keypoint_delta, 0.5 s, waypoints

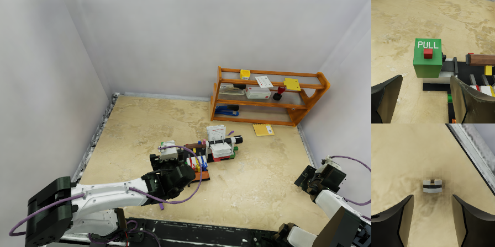R 547 784 275, 46 72 52, 75 0 -66, 55. L -64 670 349, -15 26 95, 99 -3 17, 71. Camera 819, 1 79 62, 100 -2 0

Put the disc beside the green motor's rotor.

R509513511501498502502497503 L500500500497500499505500501
